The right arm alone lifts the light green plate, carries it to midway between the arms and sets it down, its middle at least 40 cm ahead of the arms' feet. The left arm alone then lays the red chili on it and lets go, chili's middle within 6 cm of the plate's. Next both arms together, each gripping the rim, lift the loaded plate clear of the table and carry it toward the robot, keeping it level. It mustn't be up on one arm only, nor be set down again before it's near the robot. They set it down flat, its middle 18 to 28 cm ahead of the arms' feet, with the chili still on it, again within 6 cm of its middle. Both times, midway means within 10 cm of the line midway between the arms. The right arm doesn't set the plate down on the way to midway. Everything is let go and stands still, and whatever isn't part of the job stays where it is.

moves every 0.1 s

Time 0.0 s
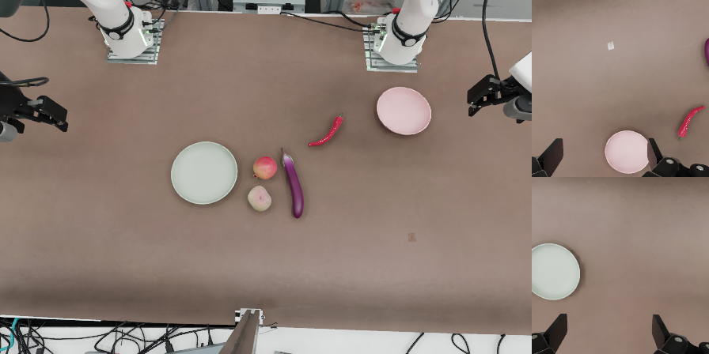C572 R384654326501600501400501498089e371596443 L617647330506600498403506522089e627593448

R503510502500500498460
R506519503500500496460
R510532506500501493460
R514541509500501490460
R514542512499501489473
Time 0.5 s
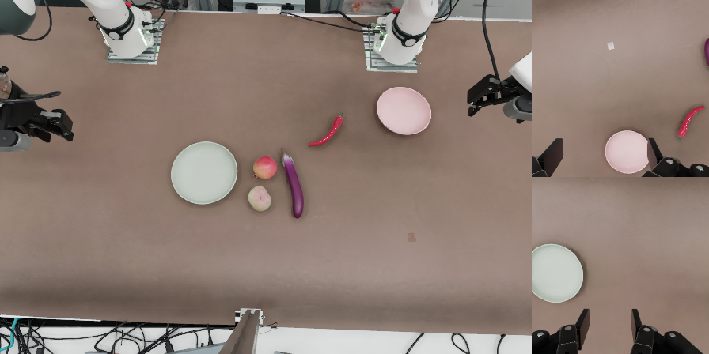C572 R387664326505600501400505499042e371596443 L617647330506600498403506522089e627593448

R514542515499501488480
R514540517499500488494
R514539519499500487500
R510526516498500490500
R510526515498500490500
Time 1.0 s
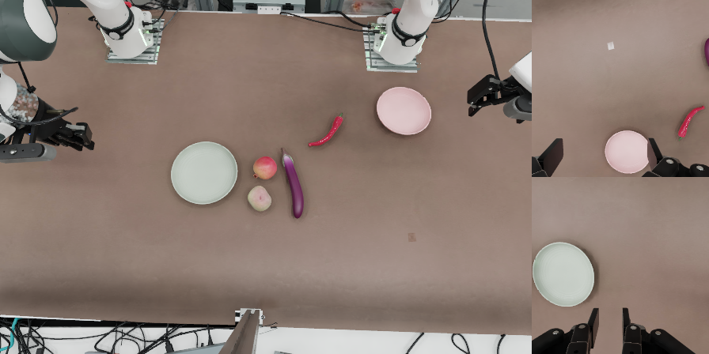C572 R391681329516599502401516501029e370595445 L617647330506600498403506522089e627593448

R512528515498500489500
R514534515498500488500
R510525513498500491500
R509527513498500491500
R512529512498500490500
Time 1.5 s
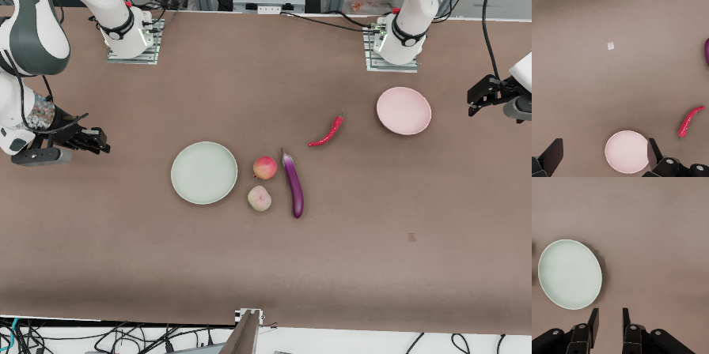C572 R395694332526597501403526501029e370595446 L617647330506600498403506522089e627593448

R514534513498501488500
R510526510498500491500
R509529509499500491500
R511532507499501490500
R514538507498501489500
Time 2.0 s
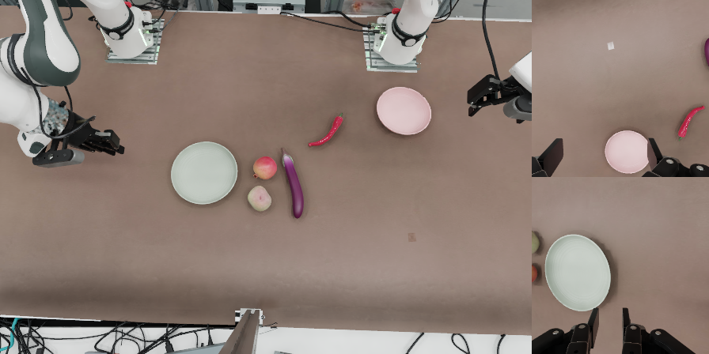C572 R399706336536593500407536502029e370595445 L617647330506600498403506522089e627593448

R510531504498501491500
R510534505499500492500
R513534504499500491500
R515539504498501489500
R512530502498501491500
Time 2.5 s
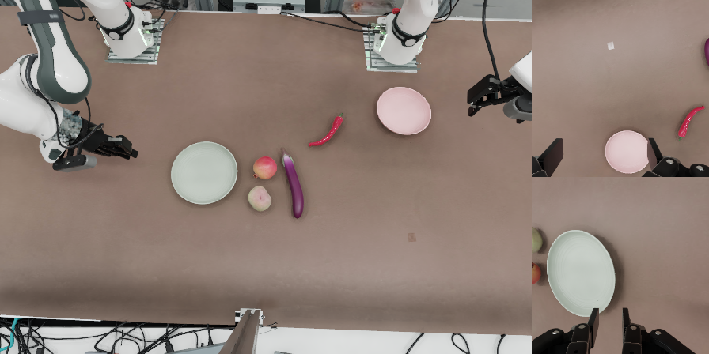C572 R403720339546589500411546503029e371597440 L617647330506600498403506522089e627593448

R513533503498501492500
R516534502498501492500
R520538502498501492500
R515529501498500494500
R515529499499500496500
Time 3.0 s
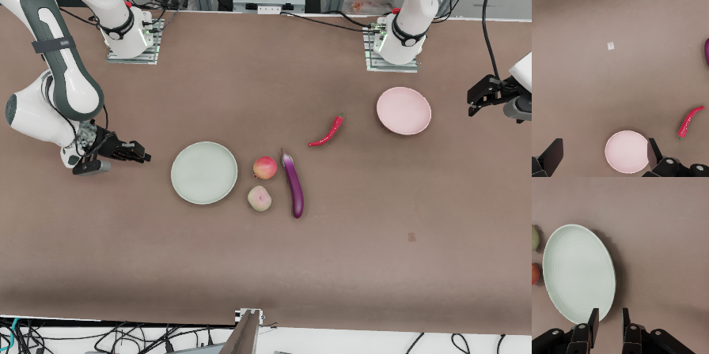C572 R408733341552585500415552504029e373601433 L617647330506600498403506522089e627593448

R515525497498500497500
R516522496498500497500
R515520495498500498500
R513517495
R511512493498501498500
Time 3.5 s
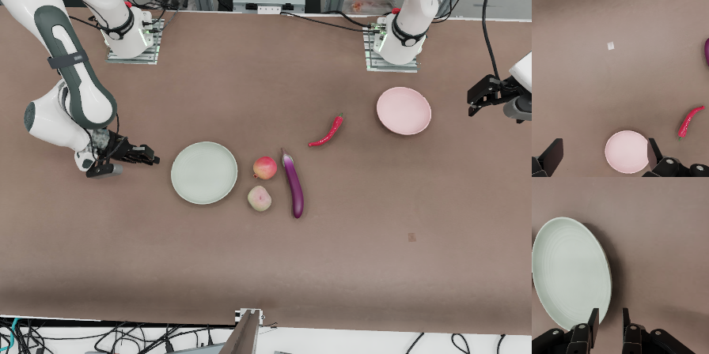C572 R412741342553585500415553504029e374604428 L617647330506600498403506522089e627593448

R511509492497501498500
R510507491497500498500
R510507491497500498500
R511507492498500498500
R511508492
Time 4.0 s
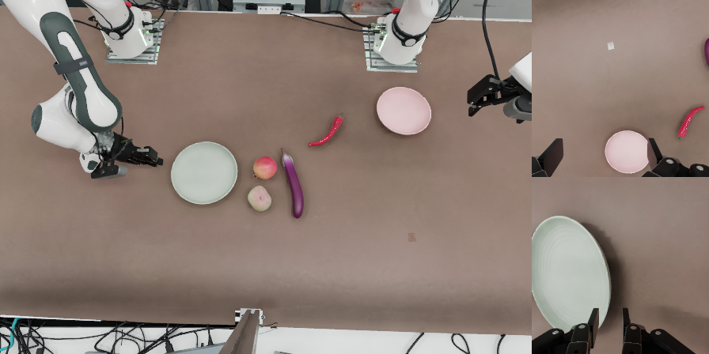C572 R414744342553585500415553504029e375605426 L617647330506600498403506522089e627593448

R511508492
R510506492497500498500
R508503492497500498500
R507501492497500498500
R506500492
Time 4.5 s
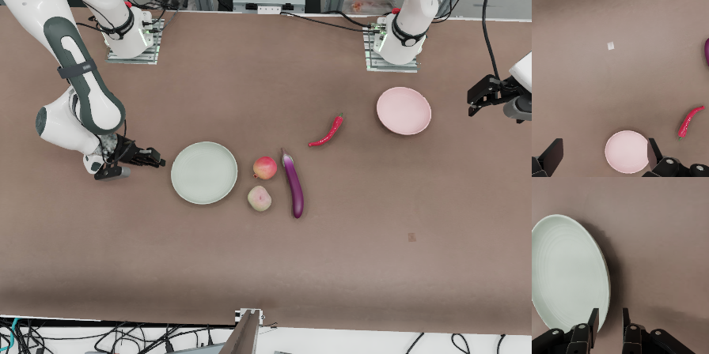C572 R415746342553585500415553504029e375606425 L617647330506600498403506522089e627593448

R506499492
R506499492
R505500494
R503501496
R501501498
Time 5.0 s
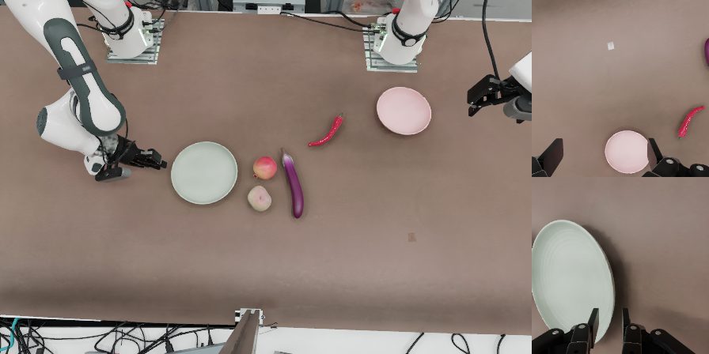C572 R416746340555584498416555503029e376607424 L617647330506600498403506522089e627593448

hold
hold
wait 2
R505508498
R510515496
R510516496
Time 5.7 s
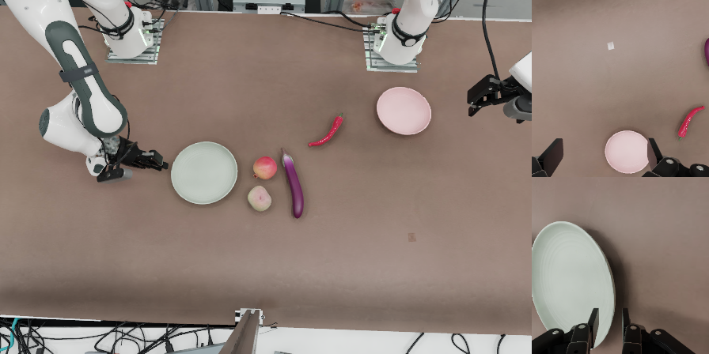C572 R418748339555584498416555503029e376608423 L617647330506600498403506522089e627593448

R511519497
R510519497
R510517497
R508513497
R508510498
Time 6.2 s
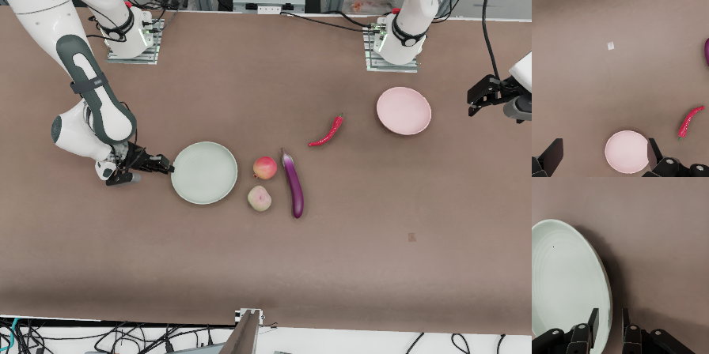C572 R421754339555584498416555503029e378611419 L617647330506600498403506522089e627593448

R507509498
R507508499
R507508499
R507509499
R505507499
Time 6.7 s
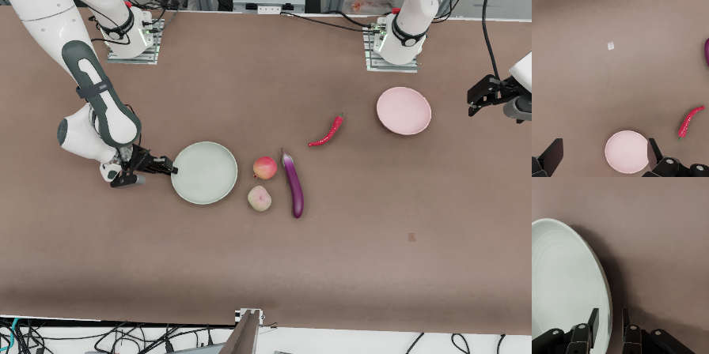C572 R423757339555584498417555503029e378613417 L617647330506600498403506522089e627593448

R503505500
R502502500
hold
hold
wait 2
R501500500500500501472
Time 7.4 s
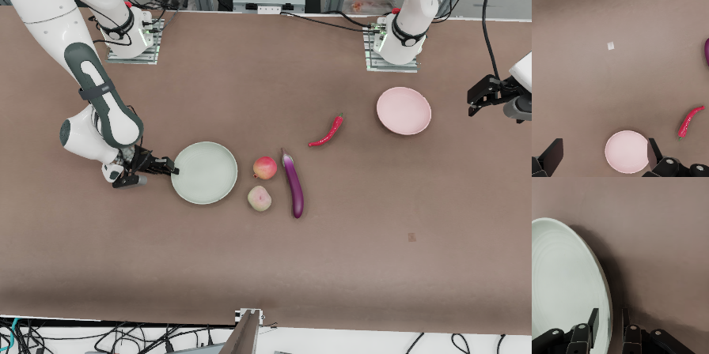C572 R424758338555584498416555503028e379614416 L617647330506600498403506522089e627593448

R500500500500500501472
R499500500501501501472
R499500500501501500488
R498500500501501500495
R499500500501501500495
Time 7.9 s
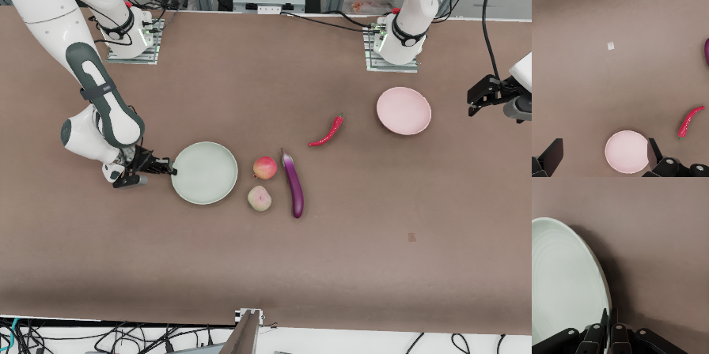C572 R424758338554584498416554503006e379614416 L617647330506600498403506522089e627593448

R499500500501501500495
R500499501
hold
hold
hold
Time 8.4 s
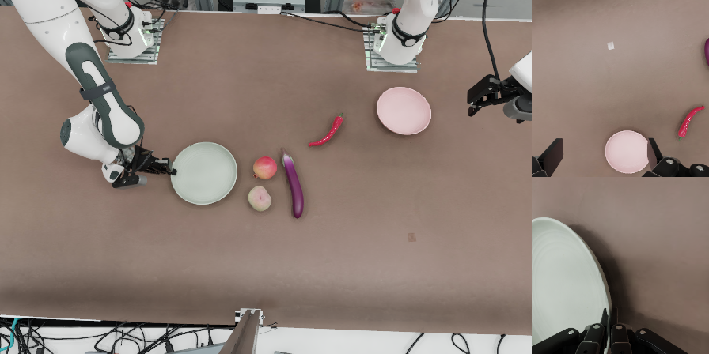C572 R423758338554584498416554503006e379614416 L617647330506600498403506522089e627593448

hold
hold
hold
hold
R501496501 L495508505500501500474
R500493501 L489515510500502500474
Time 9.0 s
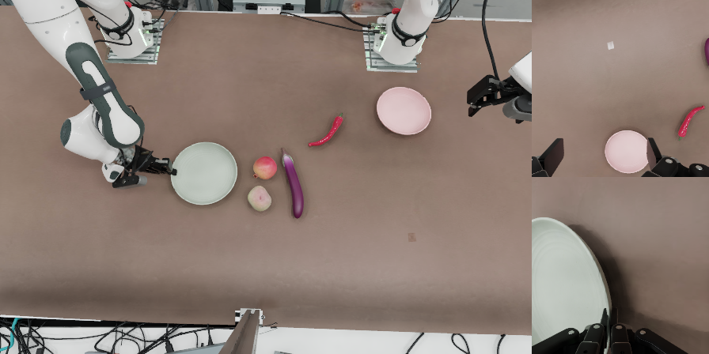C572 R423758338554584498416554504006e379614416 L617647330506600499403506522079e627593448

R500488501 L482525516500503501475
R500484501 L476532522500504501493
R500480501 L473533527499504501500
R500476502 L472533531498503502500
R500475504 L472532533498503502500
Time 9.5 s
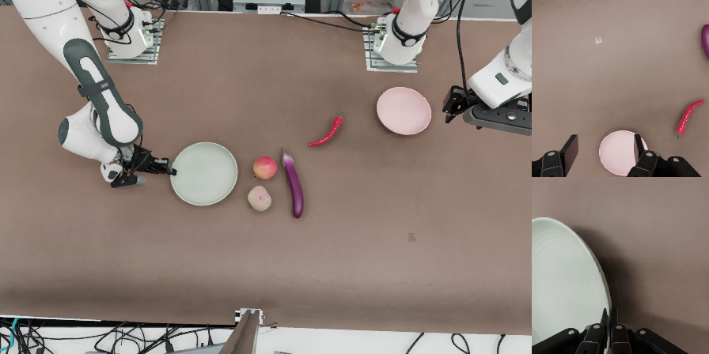C572 R424754337555583497417555505006e379613418 L610660335506600500404506528063e626592451

R499474506 L473531535498503502500
R497479508 L480522528498501502500
R497480512501497502495 L479522527498501502500
R497481515501497502495 L478524527498502503500
R498480518501497502495 L474529529498502503500
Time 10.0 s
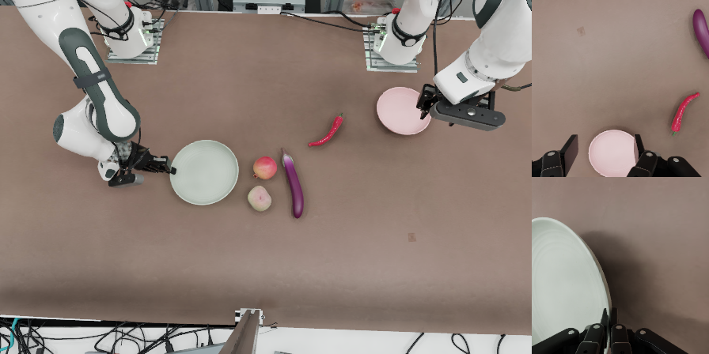C572 R426748336556583497417556505006e379610421 L602671342506600500405505532063e625591458

R498483517500498502495 L479522525498501502500
R500484520 L478523526498501502500
R502485523 L477524526498502502500
R504486526 L475527528498502503500
R502488522 L480521524498501503500
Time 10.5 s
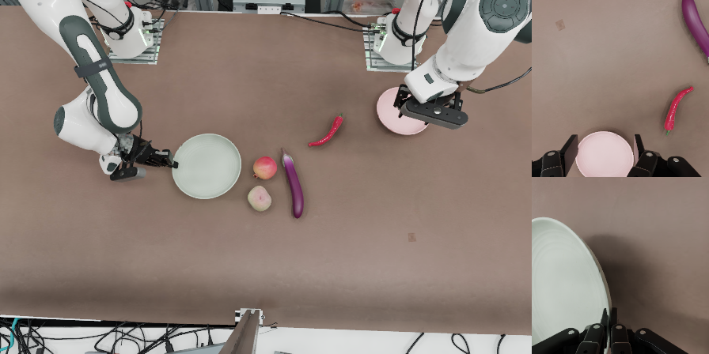C572 R428745341556583498417556505006e379607425 L594682350505600501407504536063e625591461

R503491523 L479522525498501503500
R505493523 L478523526498502502500
R507495525 L475527528498502502500
R505496521 L480520524498501502500
R507496521 L479521524498501502500
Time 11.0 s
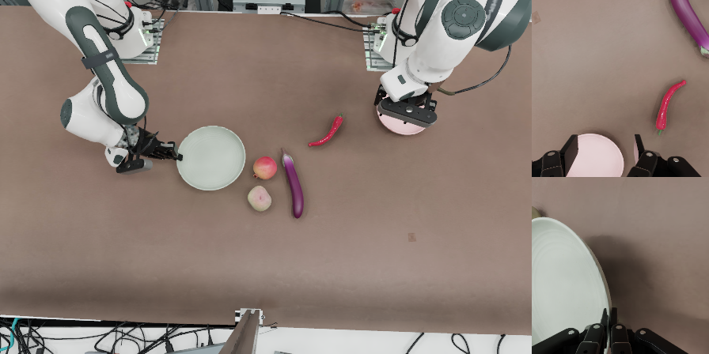C572 R432744347555584500416555504006e380605428 L587693356505600501408504539063e624591463

R508495521 L479522525498502503500
R509496522 L476526527498502503500
R506495519 L481520523498501503500
R506496519 L480521524498501502500
R506496519 L479522524498502502500
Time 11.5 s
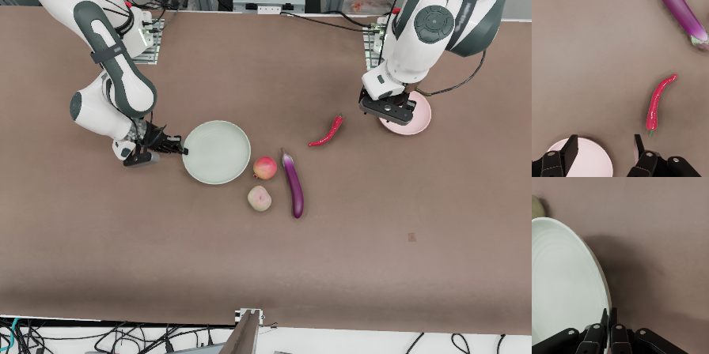C572 R436745352555584500416555505006e381604430 L580703363503600501410503543063e623591463

R508496521 L475527526498502502500
R505496518 L479521522499501502500
R505496518497499501495 L479524522499501503500
R505497518497499501495 L478527521499502503500
R506498519497499500495 L475532522499502503500
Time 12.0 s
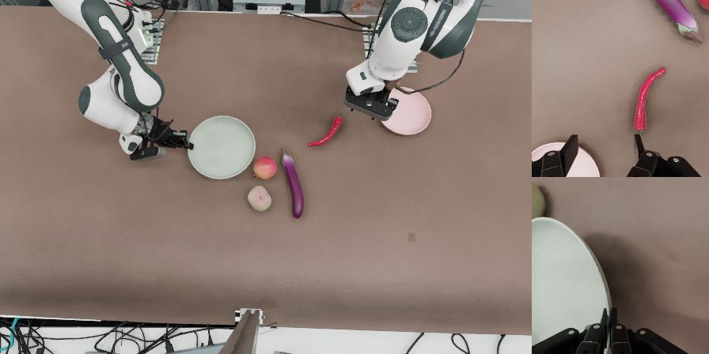C572 R439746358555584500416555506006e382603431 L573713371503600500412502547063e622591464

R504497516497499500495 L479527518
R503497516496499501495 L479531517501501502500
R503497516496499501495 L479535515501501502500
R504498517496499501495 L477541515501502503500
R503497515496498501495 L481534512
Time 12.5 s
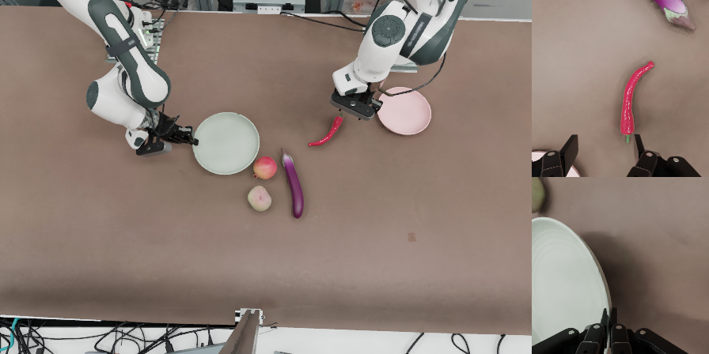C572 R443748362555584500417555507005e384603432 L567724377501600500413501550063e620591459

R501497514496498501495 L485535510
R500496512496498501495 L488533507
R499496511495498500495 L490531505
R499496510495498500495 L492529505
R498496509496498501495 L493525504
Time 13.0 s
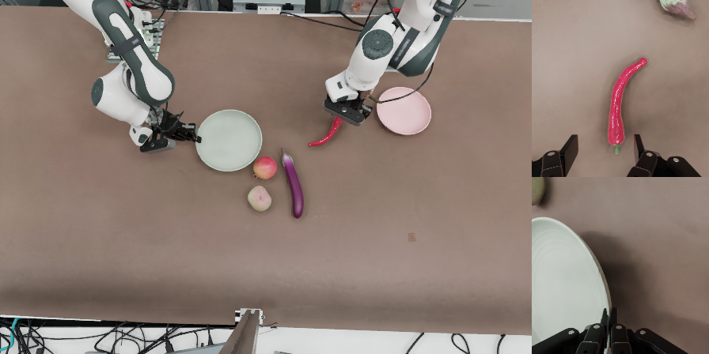C572 R445749365555583500417555506005e384603432 L564735379499600502413499550063e617593451

R497495508496499501495 L495518502
R498495507496499501495 L496514501
R498495507496499501495 L497512500
R498495508496498501495 L497511500
R497495507496498501495 L497512500
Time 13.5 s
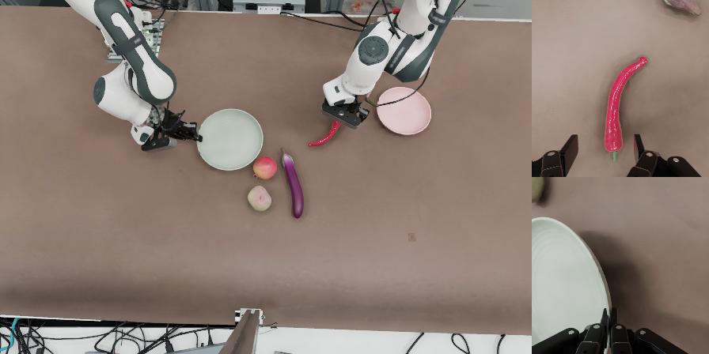C572 R445749366555584500417555507005e385603432 L563740380499600502413499550063e616594447

R497495507496498501495 L498513500
R497495507496498501495 L498513501
R497495507496498501495 L498511501
R496495506496499501495 L499508500
R496495505496499501495 L499505500
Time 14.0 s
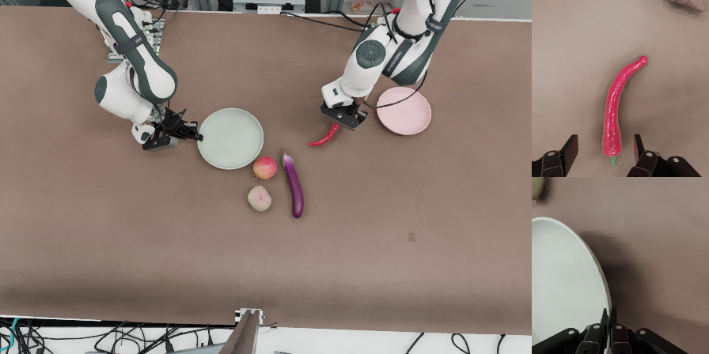C572 R446749367555584500416554506005e385603433 L563743380499600502413498550063e615595444

R496494505497499501495 L499503499
R497494503 L499502499
R498496501 L499502499
R499498500 L499502500
L499502501
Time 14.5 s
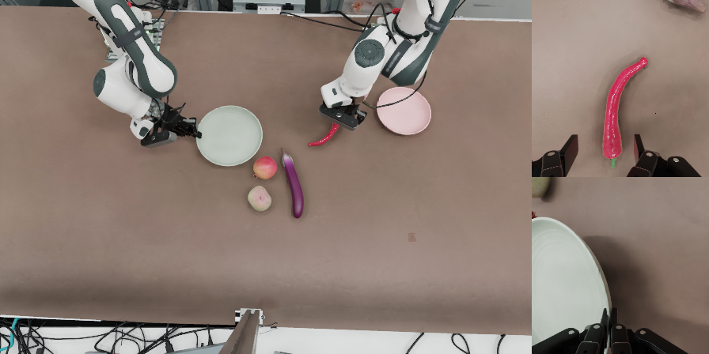C572 R445747368554584498416554503005e384601435 L563743380500600501413500550063e615595444

R500502499
R500502498
R500502498
R500502498
R501502498
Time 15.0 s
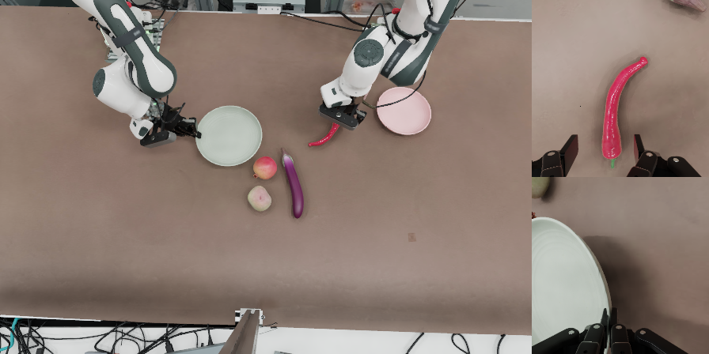C572 R445747368554584498416554504005e384601435 L563744380500600500413500550063e615595444

R501502499
R501502499
R501502499
R502512498
R503522497
R504528496
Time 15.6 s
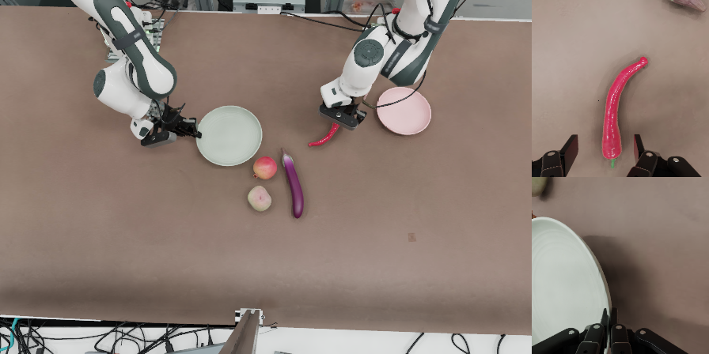C572 R445749369554584498416554504005e384602434 L563744380500600500413500550063e615595444

R504531494
R504528492
R504524491
R504516492
R503509492
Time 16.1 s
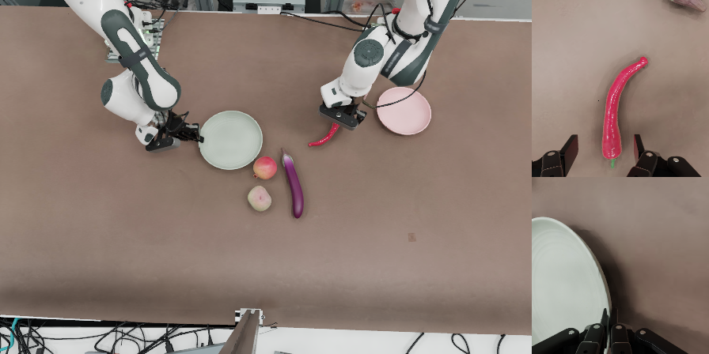C572 R445758369554584499416554504005e387606428 L563744380500600500413500550063e615595444

R503504493
R503501494
R502501495 L500508500500500500493
R502501495 L499516501500500500493
R501502496 L498528502500499500493
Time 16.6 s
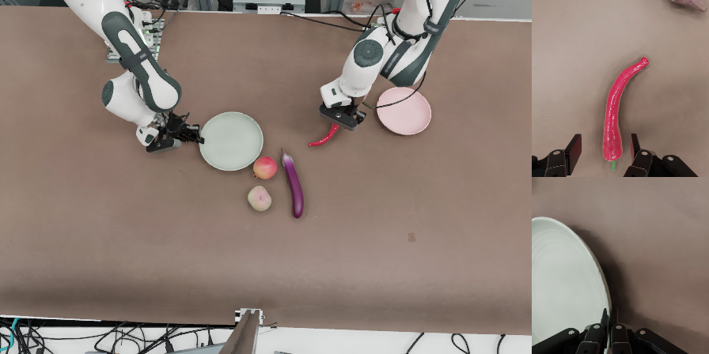C572 R445758368554584498416554504005e387607427 L563745380500600499414500550056e614596442

R501502497 L497537503
R500502498500500500523 L497539503
R500501499500500500524 L497537502
R500500500500500500524 L497531501
R499500501500500500512 L497526498
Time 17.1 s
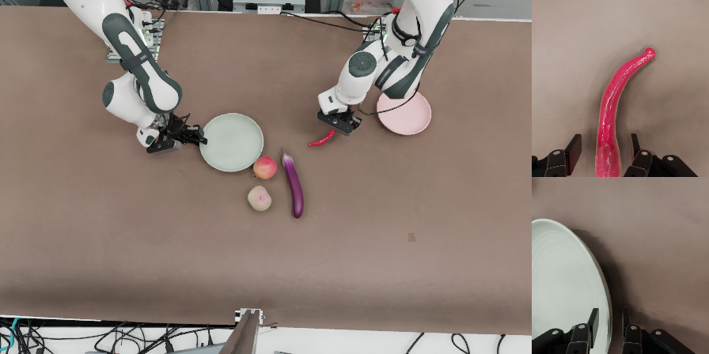C572 R446758367554584498416554504029e387607426 L563758381500600500413500550056e611600433

R494493502 L496516496
R490487502 L495508495
R486481502 L495503494
R484476503 L495500494
R483473506 L496499495
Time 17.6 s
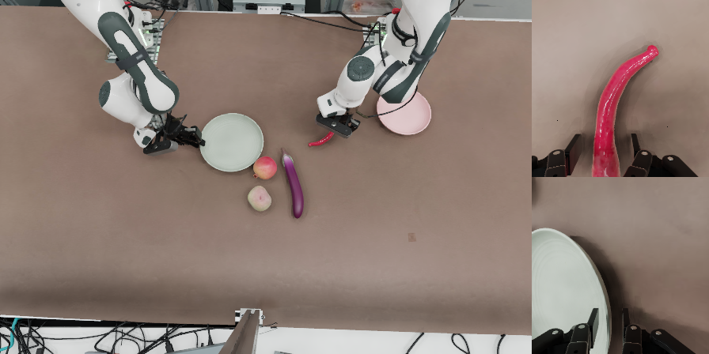C572 R444756364554584496416555504029e386607427 L563761381500600500413500550056e610602429

R484474511 L496500496
R486478514502498500500 L497500497
R487481516503498501500 L498501498
R487483516503498501500
R487483516504498501500
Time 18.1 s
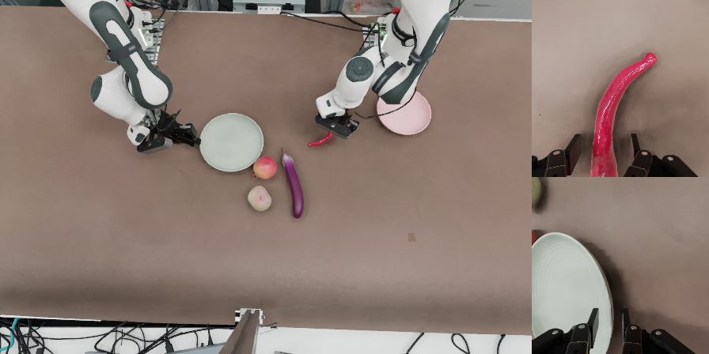C572 R441751364555584495416555502029e384604431 L562761380499600500413500549056e610602429

R487483515504499501500
R488483514504499501500
R489486514504499501500 L501499501500500499460
R491488515504499501500 L501499500500501499460
R492490515504499501500 L501499500500500499460
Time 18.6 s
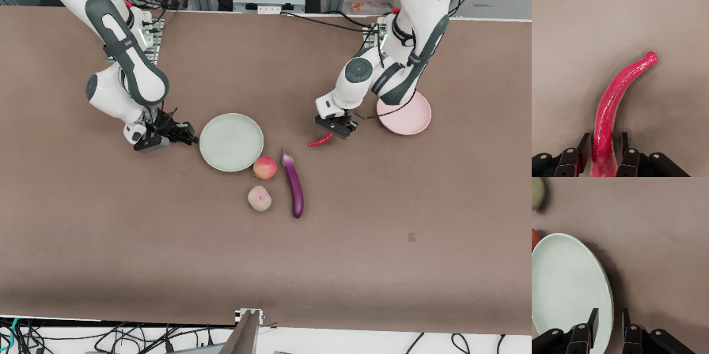C572 R440749364555584495416555502029e383602433 L562761380500600500413500549029e610602428

R493491515504499501500 L501499500500500500463
R493491515504499501500 L501499500500500500479
R493491514504499501500 L501499500500500500481
R494491512 L500499501500500500481
R495493508 L500499501500500500481
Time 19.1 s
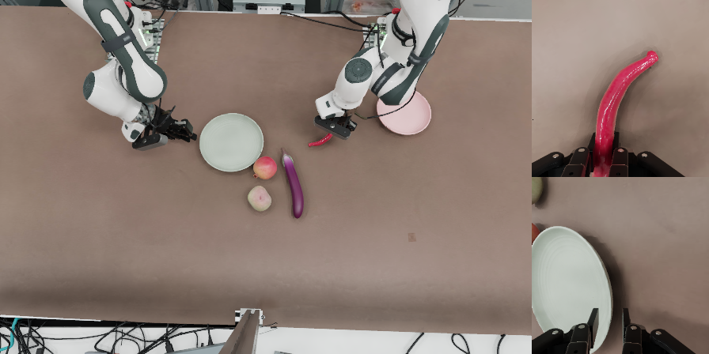C572 R438747366554584498416554503029e382601435 L562761380500600500413500549019e610602428

R498496505
R500499502
R501502500
R502503499
R502504498
R502503498
R502503498
R502503498
